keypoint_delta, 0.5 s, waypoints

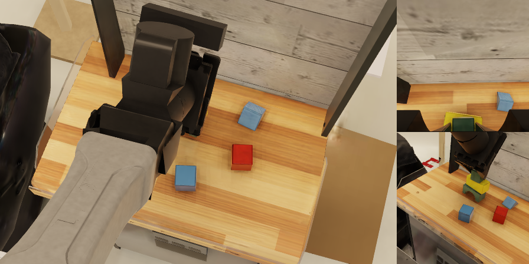R -21 674 304, 22 72 66, 95 0 -31, 34. Camera 753, 0 93 36, 100 0 0

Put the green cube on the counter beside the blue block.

R500500501516498497485498507
